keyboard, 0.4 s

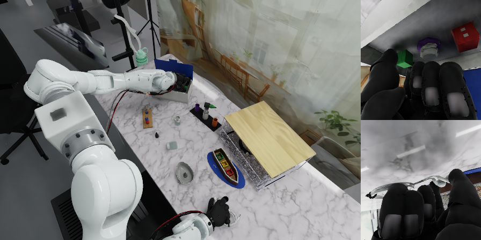R 170 931 235, 1 56 83, -100 1 1, 23, tips 0 -123 193, 20 -145 184, 11 -119 114, 15 -111 103, 21 -115 96. L 31 885 926, 39 91 -11, 26 0 96, 31, tips -30 135 201, -22 166 201, -11 118 119, -7 114 105, 2 117 92. Camera 964, 0 80 60, 100 0 0

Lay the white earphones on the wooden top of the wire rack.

R> d12 r44 w26 q5 l4 x9 L> z3
